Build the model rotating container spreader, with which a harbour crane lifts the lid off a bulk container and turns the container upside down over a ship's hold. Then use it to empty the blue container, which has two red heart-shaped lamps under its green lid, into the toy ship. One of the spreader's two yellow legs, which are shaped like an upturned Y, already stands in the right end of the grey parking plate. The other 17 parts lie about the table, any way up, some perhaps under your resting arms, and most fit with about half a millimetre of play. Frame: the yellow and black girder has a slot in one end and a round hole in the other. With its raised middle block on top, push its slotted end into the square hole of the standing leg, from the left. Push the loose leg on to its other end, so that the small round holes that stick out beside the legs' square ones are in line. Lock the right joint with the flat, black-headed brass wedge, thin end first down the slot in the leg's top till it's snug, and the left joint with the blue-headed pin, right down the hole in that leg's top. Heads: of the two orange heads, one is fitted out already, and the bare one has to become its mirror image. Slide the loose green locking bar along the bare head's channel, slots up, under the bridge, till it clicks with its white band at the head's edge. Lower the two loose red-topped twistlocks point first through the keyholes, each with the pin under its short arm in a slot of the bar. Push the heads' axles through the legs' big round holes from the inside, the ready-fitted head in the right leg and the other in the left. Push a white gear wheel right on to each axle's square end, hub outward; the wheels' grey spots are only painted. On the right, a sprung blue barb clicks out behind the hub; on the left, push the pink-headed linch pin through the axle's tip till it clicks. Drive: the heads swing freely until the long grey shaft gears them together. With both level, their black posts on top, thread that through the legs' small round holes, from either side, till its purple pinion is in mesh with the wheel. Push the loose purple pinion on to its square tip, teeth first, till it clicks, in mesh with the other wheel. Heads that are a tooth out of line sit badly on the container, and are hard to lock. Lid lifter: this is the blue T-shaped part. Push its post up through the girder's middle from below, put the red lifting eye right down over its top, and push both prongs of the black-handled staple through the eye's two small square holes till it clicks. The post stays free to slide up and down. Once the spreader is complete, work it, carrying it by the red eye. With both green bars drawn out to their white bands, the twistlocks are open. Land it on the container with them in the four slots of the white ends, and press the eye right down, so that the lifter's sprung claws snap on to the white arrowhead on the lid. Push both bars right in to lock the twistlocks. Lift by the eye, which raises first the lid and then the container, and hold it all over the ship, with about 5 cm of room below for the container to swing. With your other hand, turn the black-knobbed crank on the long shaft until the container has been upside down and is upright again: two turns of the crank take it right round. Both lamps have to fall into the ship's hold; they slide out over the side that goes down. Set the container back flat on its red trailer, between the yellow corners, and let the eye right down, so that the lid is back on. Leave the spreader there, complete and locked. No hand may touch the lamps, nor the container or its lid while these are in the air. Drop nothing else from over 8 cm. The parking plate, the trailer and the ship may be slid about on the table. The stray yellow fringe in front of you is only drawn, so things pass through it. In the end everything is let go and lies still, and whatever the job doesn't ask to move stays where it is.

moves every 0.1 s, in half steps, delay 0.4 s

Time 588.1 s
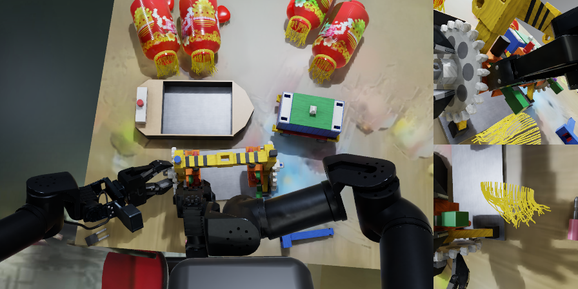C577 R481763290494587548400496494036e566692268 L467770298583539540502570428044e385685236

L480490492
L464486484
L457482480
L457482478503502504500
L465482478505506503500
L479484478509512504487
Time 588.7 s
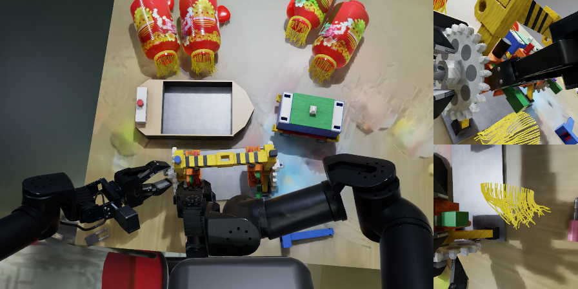C577 R481763290494587548400496494036e566692268 L465769297583538540502570429044e384684236

L488488480516518507487
L499486484520524510491
L504488487523526512500
L508486488524526510500
L508488486522526510500
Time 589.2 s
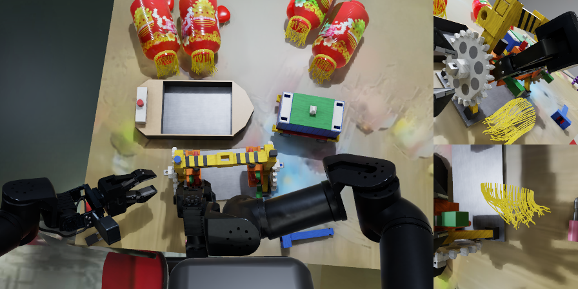C577 R481763290494587548400496494036e566692268 L456764291585539536495574433037e379678232

L508488486522526510500
L508488486524526510500
L508490486524526510500
L508492488522528510500
L508492488523528512500
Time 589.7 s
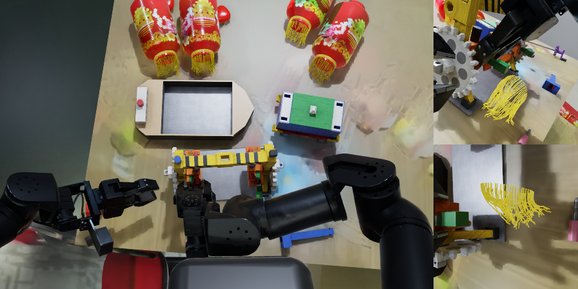C577 R481763290494587548400496494036e566692268 L458762286588542523473583452032e378675233

L508492488524526510500
L508494486524526510500
L508494486522526510500
L509494486524526510500
L508496486525528512500
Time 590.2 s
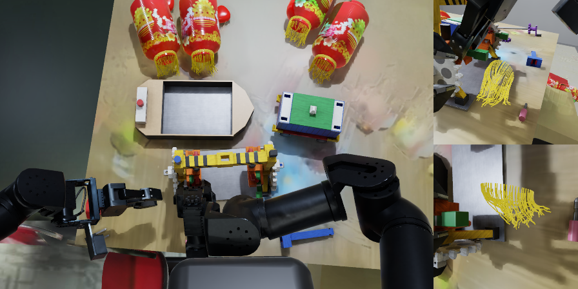C577 R481763290494587548400496494036e566692268 L460761281587547510455587479032e377673234

L508496486523528512500
L508496486522526510500
L507498482522526510500
L509500482522528510500
L509502482522528510500
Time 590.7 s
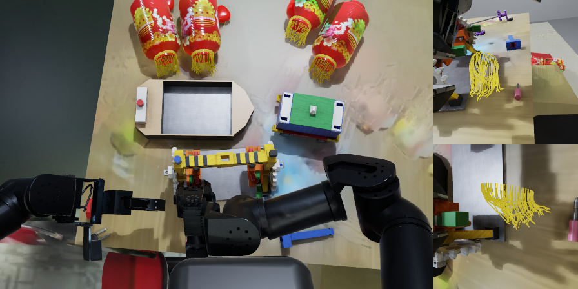C577 R481763290494587548400496494036e566692268 L461761276583555499445583511032e377671235

L509502482523528512500
L510502480523528512500
L511502482522528510500e499504496
L508504480522528510500e501506496
L511502482522526510500
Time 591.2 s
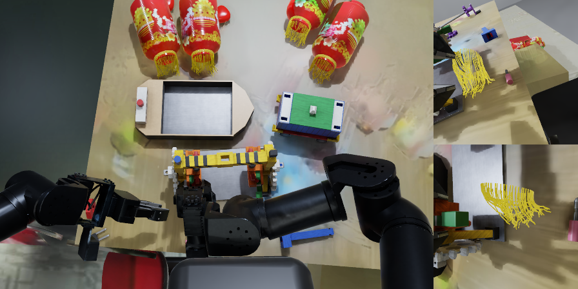C577 R481763290494587548400496494036e566692268 L463762272577563492444573538032e376670235

L512504479522528510500
L510506480522528510500
L510506480520528510500
L510506480520528510500
L512506479522528510500
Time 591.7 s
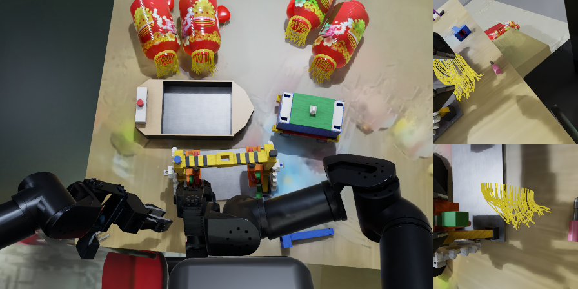C577 R481763290494587548400496494036e566692268 L464763267566574488451554568032e376670235

L510508478522528510500
L510508478522528510500
L510510478520528510500
L512510477520528510500
L510510480520526510500
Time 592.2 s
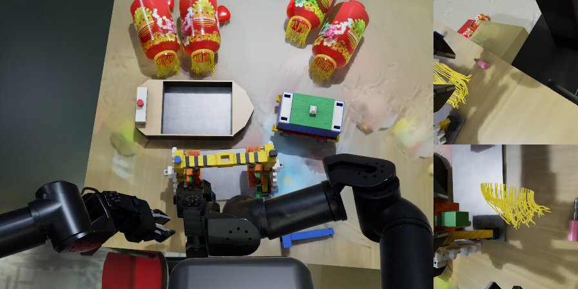C577 R481763290494587548400496494036e566692268 L466765263556582489464536586032e377671237

L509506484511518506500
L508506486509514504500
L504508491511514506500
L506506487511514506500
L504504491507510503500
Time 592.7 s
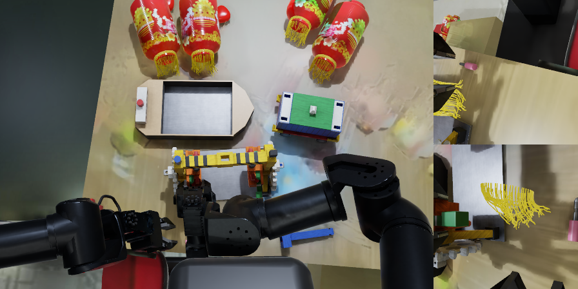C577 R481763290494587548400496494036e566692268 L468768258544589494486514598032e379673239

L504504491507510503500
L505506493509512504500
L506506489509512504500
L503504493505506503500
L501502496
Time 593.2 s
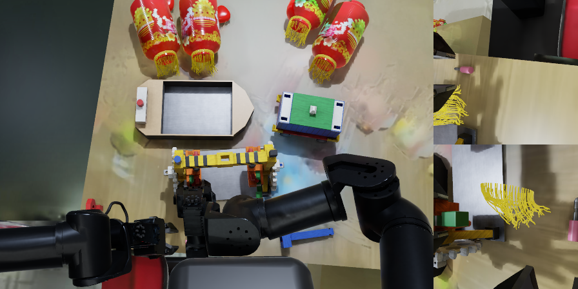C577 R481763290494587548400496494036e566692268 L468770256540592497496505600032e380675240

hold
hold
hold
L506516501
L513532502
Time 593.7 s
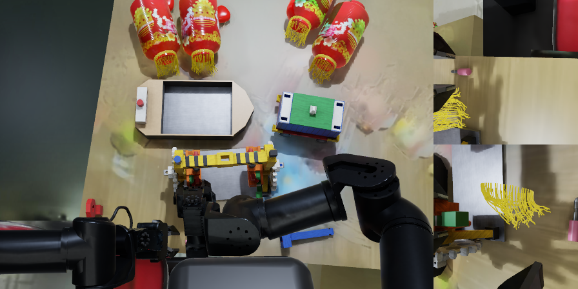C577 R481763290494587548400496494036e566692268 L469771255537593499502500600032e381676241

L518542497
L517542495
L515538495
L513534495
L514532497
L514532497
L509524496
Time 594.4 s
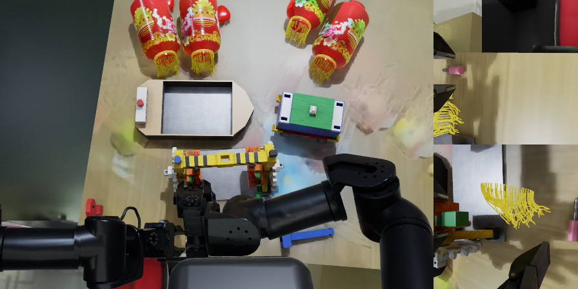C577 R481763290494587548400496494036e566692268 L472778256537593500502500600032e386681243

L505516495
L504512497
L504510499
L502506498500498498468
L502502498500498498468
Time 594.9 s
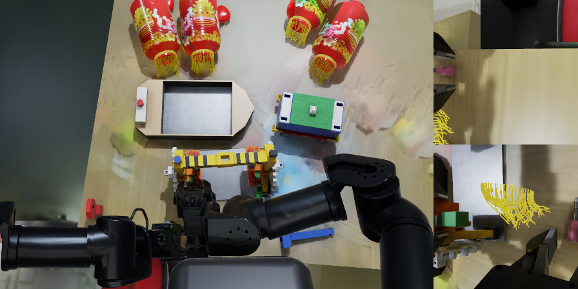C577 R481763290494587548400496494036e566692268 L475785255537593500502500600032e389685244

L500502498500500500480
L498502500500500500489
L498502500500500500489
L498502500500500500489
L498492500
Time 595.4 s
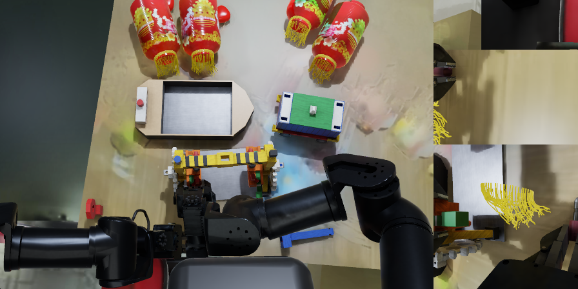C577 R481763290494587548400496494036e566692268 L476787255538592500501500600011e390686244

L498482500
L498464500
L498452502
L501448504
L501448506
L501468506
L499488506
